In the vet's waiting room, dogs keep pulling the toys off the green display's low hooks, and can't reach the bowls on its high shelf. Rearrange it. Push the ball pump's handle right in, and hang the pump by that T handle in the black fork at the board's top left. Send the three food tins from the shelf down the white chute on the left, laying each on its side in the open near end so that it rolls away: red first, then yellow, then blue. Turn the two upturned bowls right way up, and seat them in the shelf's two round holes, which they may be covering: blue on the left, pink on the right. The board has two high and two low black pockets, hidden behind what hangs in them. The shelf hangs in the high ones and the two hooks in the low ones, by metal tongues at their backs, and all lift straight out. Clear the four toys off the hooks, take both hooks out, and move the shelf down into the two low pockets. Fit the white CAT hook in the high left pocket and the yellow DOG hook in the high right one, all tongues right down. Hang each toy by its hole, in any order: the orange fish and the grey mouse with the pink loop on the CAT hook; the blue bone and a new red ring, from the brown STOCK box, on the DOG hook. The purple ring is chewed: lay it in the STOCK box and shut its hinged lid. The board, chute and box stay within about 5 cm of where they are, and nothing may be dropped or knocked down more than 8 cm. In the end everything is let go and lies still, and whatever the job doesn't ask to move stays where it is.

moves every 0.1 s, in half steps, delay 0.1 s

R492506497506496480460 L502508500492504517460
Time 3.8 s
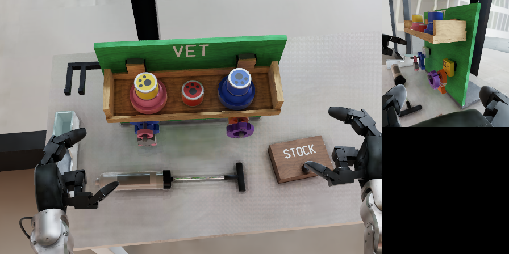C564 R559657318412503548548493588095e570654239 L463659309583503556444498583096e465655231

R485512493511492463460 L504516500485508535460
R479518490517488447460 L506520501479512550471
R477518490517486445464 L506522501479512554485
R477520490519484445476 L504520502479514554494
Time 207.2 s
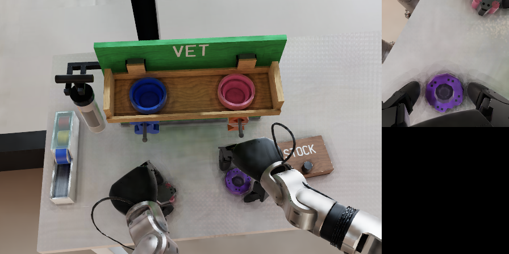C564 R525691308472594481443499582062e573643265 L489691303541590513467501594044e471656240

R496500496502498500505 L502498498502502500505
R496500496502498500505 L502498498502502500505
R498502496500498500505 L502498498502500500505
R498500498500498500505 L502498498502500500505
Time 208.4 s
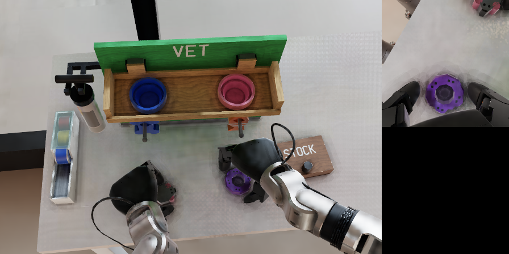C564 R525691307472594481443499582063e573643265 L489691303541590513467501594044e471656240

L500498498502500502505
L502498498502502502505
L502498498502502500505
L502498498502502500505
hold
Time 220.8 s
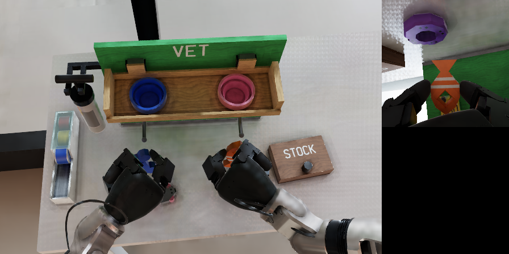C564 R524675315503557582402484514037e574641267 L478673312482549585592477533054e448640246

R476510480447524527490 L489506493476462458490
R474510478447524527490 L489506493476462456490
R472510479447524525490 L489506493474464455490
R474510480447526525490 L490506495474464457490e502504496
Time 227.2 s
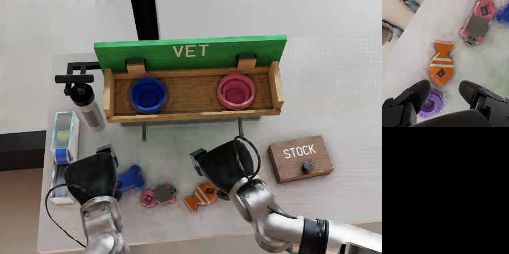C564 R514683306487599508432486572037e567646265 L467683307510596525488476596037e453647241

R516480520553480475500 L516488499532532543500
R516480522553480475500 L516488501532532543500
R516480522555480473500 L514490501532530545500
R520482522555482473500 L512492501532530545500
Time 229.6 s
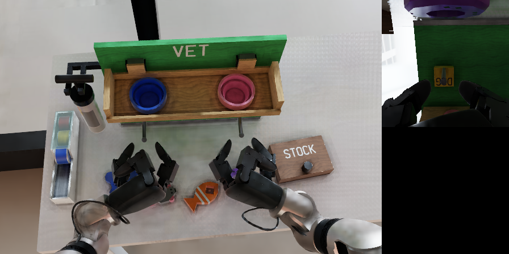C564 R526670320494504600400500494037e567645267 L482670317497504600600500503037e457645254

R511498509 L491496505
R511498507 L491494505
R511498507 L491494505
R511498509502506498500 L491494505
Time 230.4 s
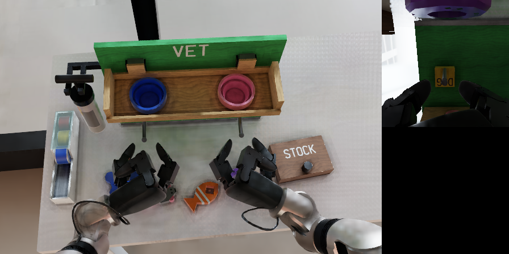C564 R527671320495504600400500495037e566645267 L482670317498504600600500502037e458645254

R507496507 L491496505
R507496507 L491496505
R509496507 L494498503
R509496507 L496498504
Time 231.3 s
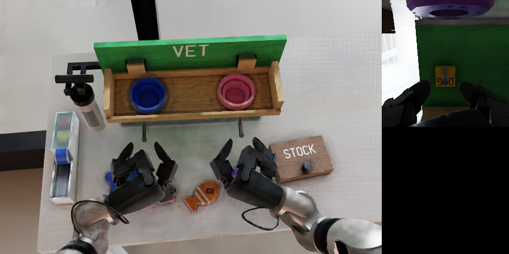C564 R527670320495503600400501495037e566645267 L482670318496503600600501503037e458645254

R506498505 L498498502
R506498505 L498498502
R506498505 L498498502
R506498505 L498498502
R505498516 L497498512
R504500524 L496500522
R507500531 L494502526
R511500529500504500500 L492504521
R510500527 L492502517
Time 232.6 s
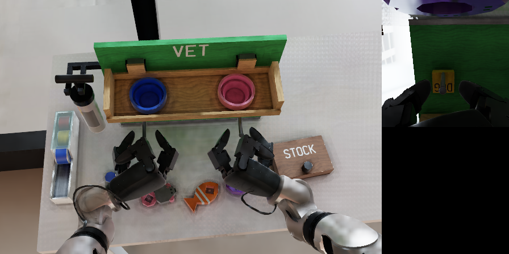C564 R526671326494503600400500494037e561646267 L482670324496503600600500504037e464646258

R509498511 L493502505
R507498509
R507498507
R507498507500504500464 L500500500498498498465
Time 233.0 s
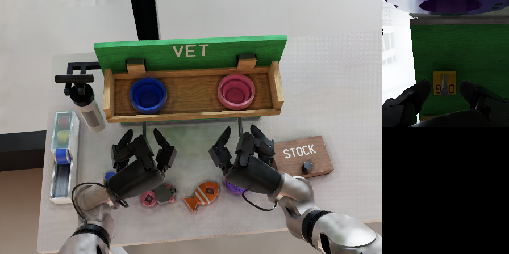C564 R526671327494503600400500494037e561646268 L481670325496503600600501504037e465646259

R505498507500504500464 L500500500498498498465
R505498507502504500477 L502500500498500498478
R505498507502504500494 L500504498498502502493
R506498505 L500504498
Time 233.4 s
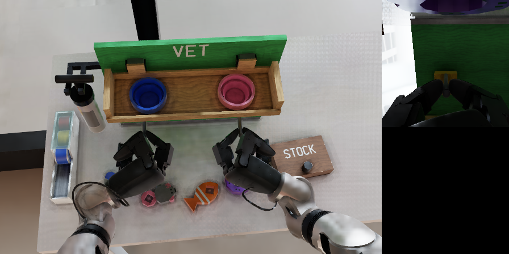C564 R527671327495503600400500495006e560646268 L481669325495503600600499505005e465646259

R504498504 L500504498
R504498504 L500504498
R504498504 L500504498
R504498504 L500504498
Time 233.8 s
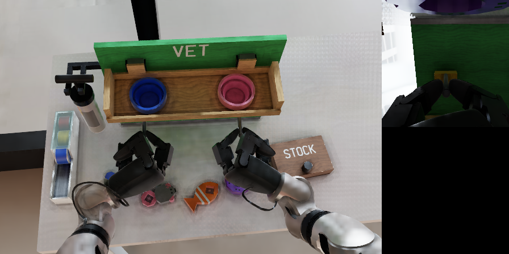C564 R527671327495503600400500495006e560647268 L481669325495503600600500505005e464646259

R504498504 L500504498
R504498504 L500504498
R504498504 L500504498
R504498504 L500504498
R504498504
R504498504
R504498504
R504498502
R502498502
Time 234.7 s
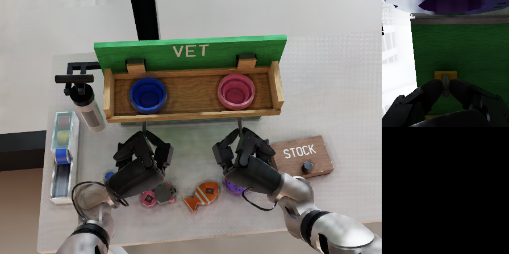C564 R527671327495503600400500495006e560647268 L481669325495503600600500505005e464646259

hold
R504500504
R504500504
R502492502502500500497 L500498502502500500499
R498486502504500500497 L502492502
R498482502 L500486502504498500499
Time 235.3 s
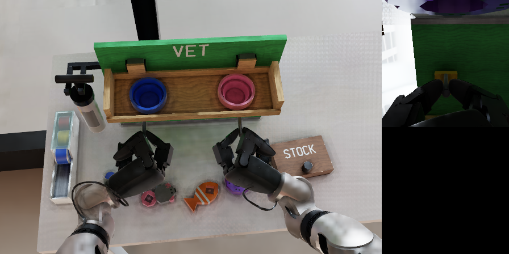C564 R527671327495503600400500495006e560647268 L481669325496503600600500504005e464646259

R500478502 L502480502
R498476502 L502478502
R498474502 L502474502506500499499
R498474504506500503497 L502474504506500499499
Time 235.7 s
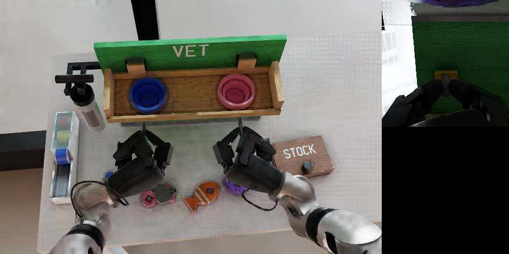C564 R527669327496503600400501496006e563645269 L481668325495504600600501505005e461644259

R498474504506500503497 L502474504506500497499
R500474502506500503497 L502472504506500497499
R500470504506500503497 L502468504506500499499
R500474502506500503497 L504470504506500499499
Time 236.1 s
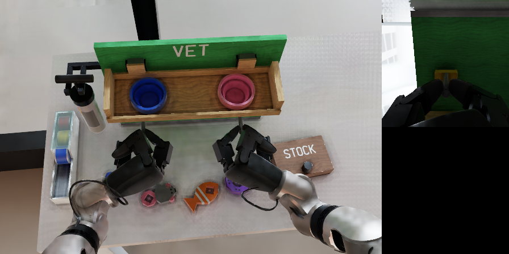C564 R527667327496503600400501496006e565643270 L481667325495505600600501505005e459643258

R498474502 L504468504508500499499
R500474502 L504468504508500497499
R500474502 L504468504508500497499
R500480502 L504474504508500497499
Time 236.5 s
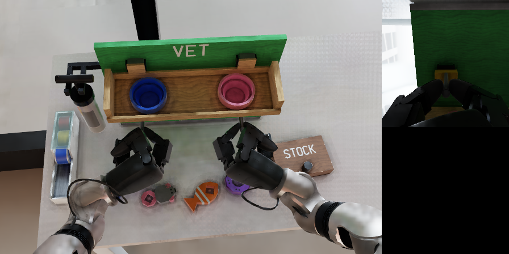C564 R527665327496503600400501496006e567642271 L481664324495506600600501505005e456641257

R500486502 L503476506508500499499
R500488502 L501478506510500499499
R500488502 L501478506510500499499
R500488502 L501478506510500497499
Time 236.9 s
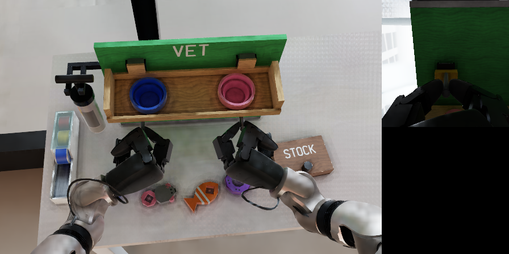C564 R527664327496503600400501496006e568641271 L481664324495506600600501505005e455641257

R500488502 L501478506508500497499
R500488502 L501478506508500497499
R500488502 L501478506508500497499
R502490502 L501478506510500497499
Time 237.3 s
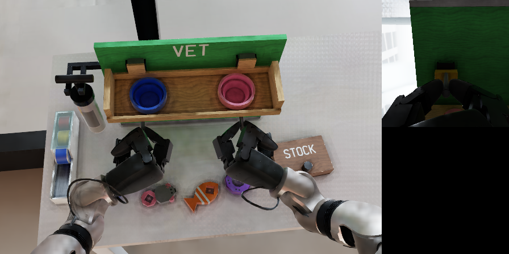C564 R527664327496502600400501496006e568641271 L481664324495506600600501505005e455641257

R502492502 L501478506510500497499
R502494502 L501480506508500499499
R502496502 L501480506508500499499
R502496502 L501480506508500497499
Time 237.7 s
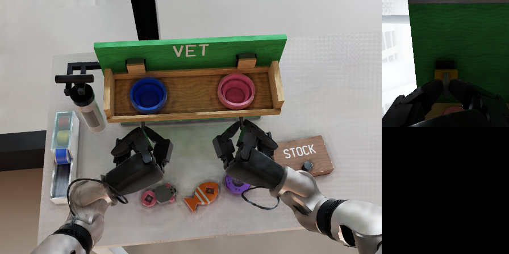C564 R526663327496502600400500496006e568641271 L481664324495506600600501505005e456641257

R502496502 L499480506508500499499
R502496502 L499480506508500499499
R502496502 L499482506508500499499
R502496502 L499482506508500497499
L499480506508498497499
L499480506508498497499
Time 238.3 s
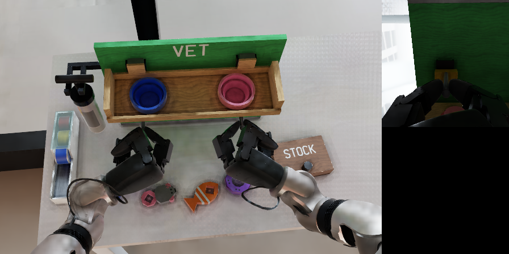C564 R526663327495501600400500495006e568641271 L481664324496505600600501504005e455641257

L501482506508498497499
L499482506508498499499
L499482506508498499499
L499482506508498499499
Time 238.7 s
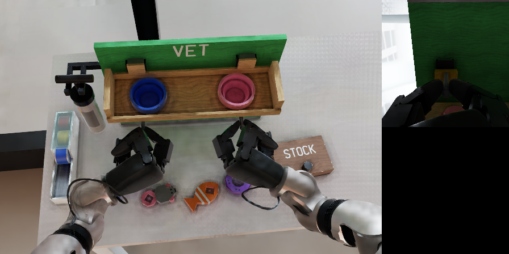C564 R526663327495501600400500495006e568641271 L481664324496505600600501504005e456641257

L499482506508500497499
L499480506508500497499
L499482506508500497499
L499482506508498497499
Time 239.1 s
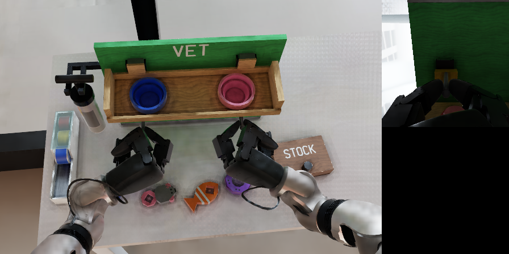C564 R526663327495501600400500495006e568641271 L481664324496505600600501504005e456641257

L499482508508498497499
L499482506508498497499
L499482506508498497499
L499484506506498497499
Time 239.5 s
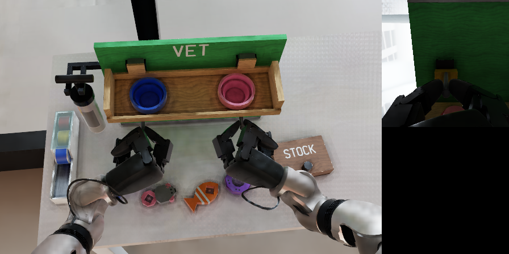C564 R526663327495501600400500495006e568641271 L481663324496504600600502504005e456641257

L501486506506498497499
L501486506506498497499
L499486506
L497488506
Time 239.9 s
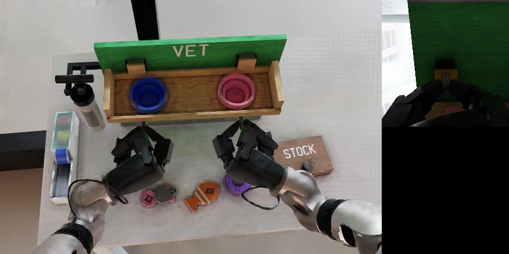C564 R526663327495501600400500495006e568641271 L481663324496503600600501504005e456641257

L499488506
L499488506
L499488506
L499488506
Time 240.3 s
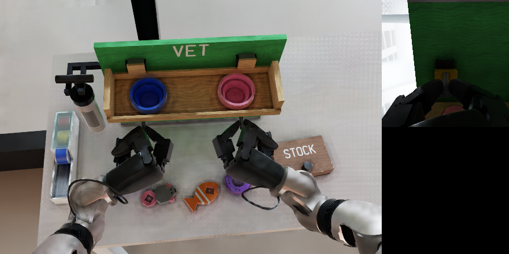C564 R526663327495501600400500495006e568641271 L481663324496503600600501504005e456641257

L497488506
L497486506
L499486506
L499488506
L497488506
L497488506
L497488506
L497488506
L497488506
L497488506
L497488506
L497486506
L497486506
L499488506
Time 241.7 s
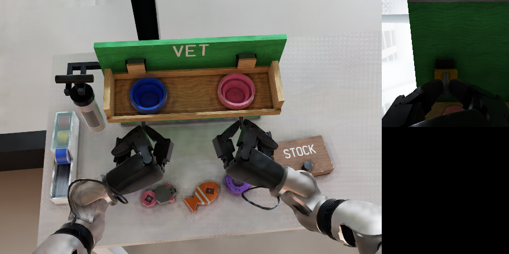C564 R526663327495501600400500495006e568640271 L482663324496502600600501504005e456641257

L497490506
L497490506
L497490506
R508500479498502502497 L498490482500496496499
R514500455496504504497 L496490457499492492499
R534508455483510514497 L497498449490484481499
R542524462470510523497 L498508456483478470499
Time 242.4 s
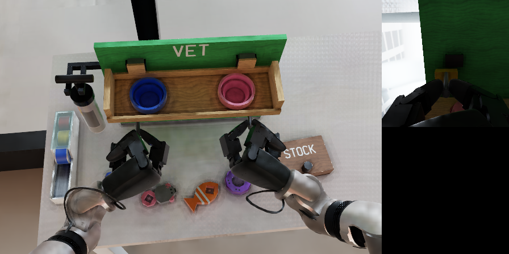C564 R530661325501501600400498501006e571639271 L479662321491504599600498509005e453640254

R554530479461518529497 L491508467479470464499
R553524489461522531497 L485508470477466462499
R547520492461522533497 L480506474478464460499
R545524492457524532497 L478506474478464460499e491498483
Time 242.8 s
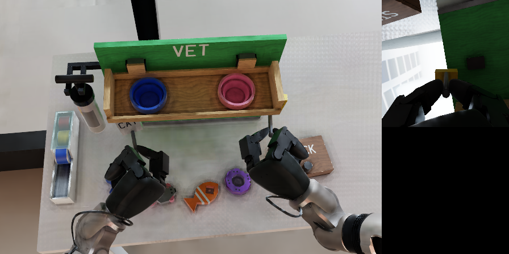C564 R540662323512519597403482515006e578637267 L478665314476521595594481528005e450641248

R541524492455524534497 L478506478478464460499e493498487
R535522491453524534497 L478510476476464460499
R529520493453522534497 L480510476476464460499
R525520494453522534497 L478508476478464460499
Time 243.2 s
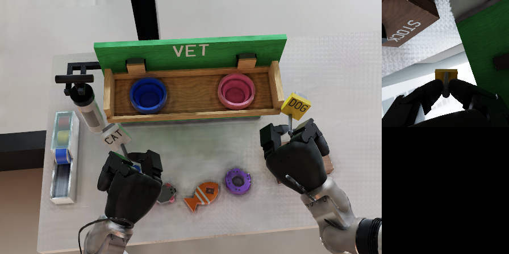C564 R549663323522544587412470537006e583634265 L474666310463541583579467552005e448641246

R521520494453522534497 L478504480478464460499
R519518492453522534497 L478506480478466460499
R515516491453522534497 L480504480478466460499
R513512493453520534497 L480506480478466460499
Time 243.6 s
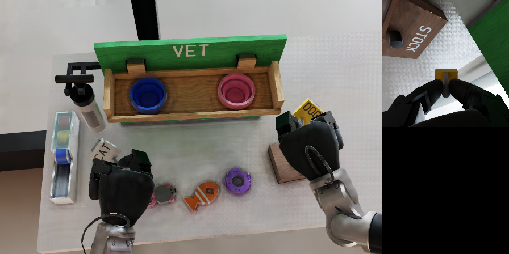C564 R555664324524569568427466559006e586630264 L470668307458562567556460572005e448641243

R509510495451520532497 L482504482476464460499
R509508495453520532497 L479506484476464460499
R505508494453520532497 L481504484476466460499
R507508495451520532497 L483504484478466458499
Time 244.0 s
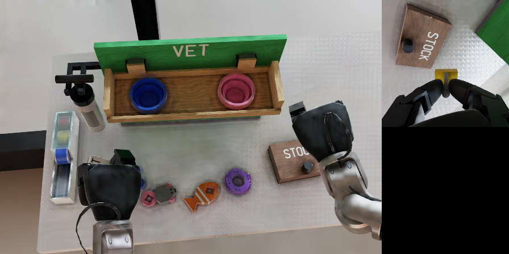C564 R558665324518588543444473578006e588626265 L466669304463580547529462588005e448641243

R507506495451520530497 L485504485476466460499
R509508495451520528497 L483504484476464460499
R509514495456518524497 L485504485475464462499e506508497
R509518495460518522497 L487504487477464462499e508510497
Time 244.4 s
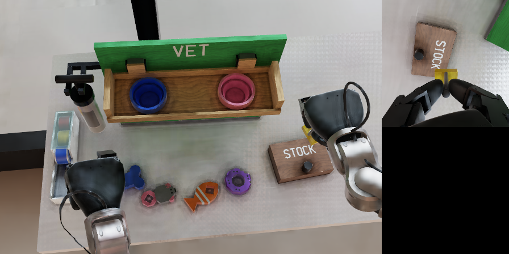C564 R560665324506599515460489591006e588623266 L463671302476594525500474597005e448641244

R505530494474510516497 L487500489477464464499
R498538496487502509497 L483496492479464466499
R498528496498498502528 L489508491481470468499
R500518496500498500528 L491516491484474474499
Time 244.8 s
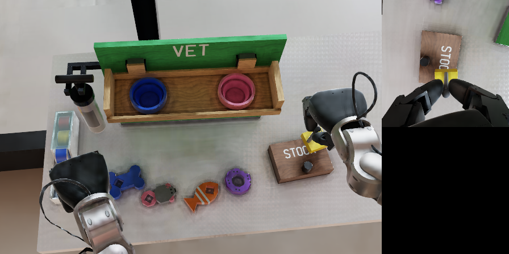C564 R561668324498600500467499594007e587623267 L461672300494600507475492596005e449642245

R499512494500498500521 L495524493491484485499
R499510494498496500515 L496530496496492496499e524530480
R499510494498496500511 L498520500500500500530e520526480
R499510494498496500508 L493502505504502504530
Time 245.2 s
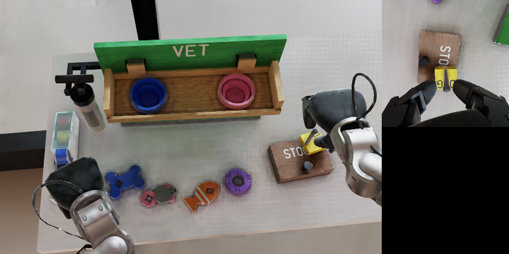C564 R561669324498600501467499594022e587624267 L461677298504600500465502594006e451644244

R499510494498498500507 L492496503504500504522
R499510494498496500506 L496496502504500504515
R499510494498496500505 L498498500502500504510
R499510494498496500505 L498496500502502504508
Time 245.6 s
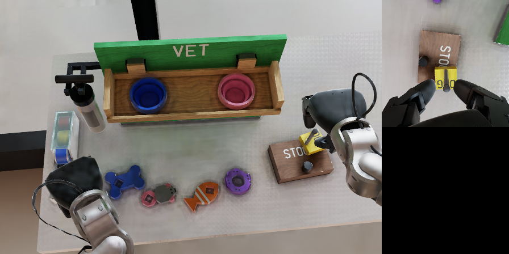C564 R561669324498600501467499594024e587624267 L460677298503600500465501594022e452646243

R499510494500498500505 L500498500502502502507
R499510494500498500505 L500496502502502502506
R498506496500498500505 L500496502504502502505
R496506496500496500505 L500496500502502502505
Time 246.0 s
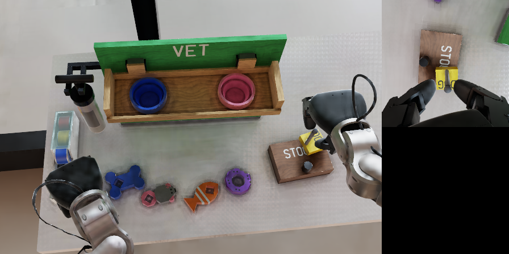C564 R561669324498600500467499594024e587624267 L460677298503600500465501594024e452646243

R496506496500496500505 L500498500502500502505
R496506496500496500505 L500498500502500502505
R496506496500498500505 L500496500504502502505
R496506496500498500505 L500496500502502502505
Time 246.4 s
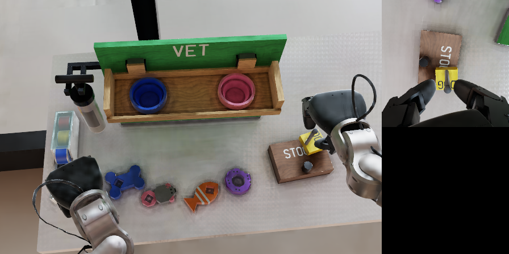C564 R561670324498600500467499594024e587624267 L460677298503600500465501594024e452646243

R498504498500498500505 L500496500502502502505
R498502498500498500505 L500496502502502502505
R498502498500498500505 L498496502504502502505
R498502498500498500505 L498496502504502502505
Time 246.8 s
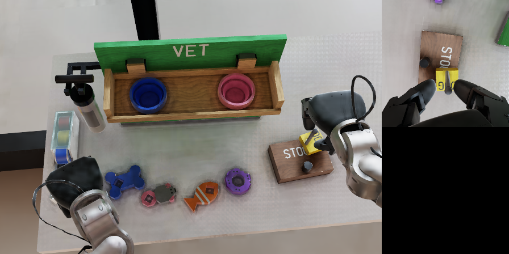C564 R561670324498600500467499594024e587624267 L460677298503600500465501594024e452646243

R498502498500498500505 L498496500502500502505
R498502498500498500505 L500498498502502502505
R498504498500498500505 L500498498502502502505
R498504498500498500505 L500498500502502502505
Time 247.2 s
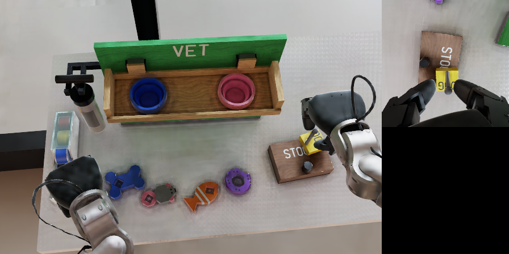C564 R561670323498600500466499594024e587624267 L460677299503600500465501594024e452646243

R500502500500500498505 L500498500502502502505
R500502500500500498505 L500498500502500502505
R500470500502496498505 L500468500502504504505
R498438500504494498505 L500440502503506506500
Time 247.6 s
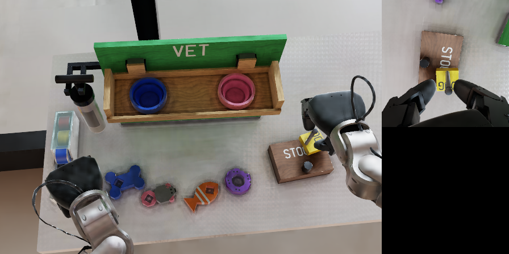C564 R561669323499600500466499594024e587623267 L460677299503600500466501594024e452645243

R486412505519478494508 L509422507511524517507
R475406508529466489508 L521426510514540523507
R469410505536456483507 L525432510516550528507e479476490
R465412505538452481506 L527432512518554528506e479478486
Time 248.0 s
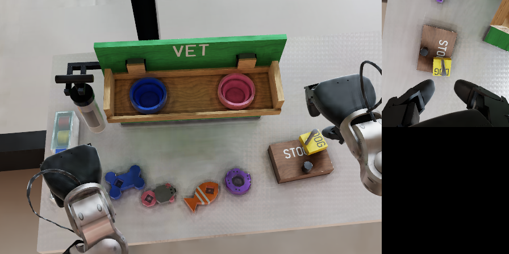C564 R560655324503599512454491589026e590617265 L461665300494600505479494598026e447639246

R464418503540450482506 L523432514520552528506
R462422503538450481506 L521430516522552528505
R460432500536450481505 L523440514520554526505
R458438500536452481505 L523440514522554526505
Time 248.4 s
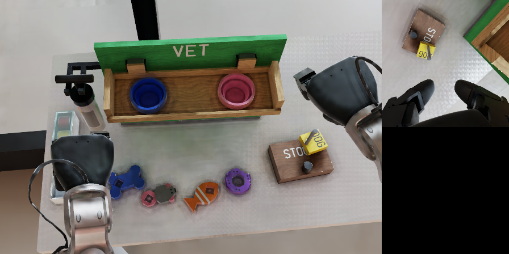C564 R554641325508593536430480568027e592610263 L464654302481596519513483598027e443633243

R460450500534452479505 L521446514520554524505
R462456501532454479505 L521448514520554524505
R466468503528456478505 L519452516518554524505
R470478503526460478505 L518454518518554524505
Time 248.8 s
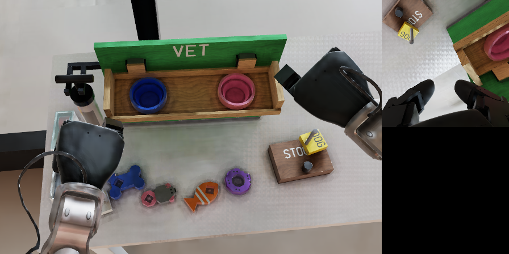C564 R547632325504583556411478540027e592607263 L467644305475589537546477586027e438624240

R465490505524458474505 L512458521518552524505
R461498507523454472505 L510460523518552524505
R465510511521454470505 L510462527518552524505
R471518513517456469505 L507466529516552524505
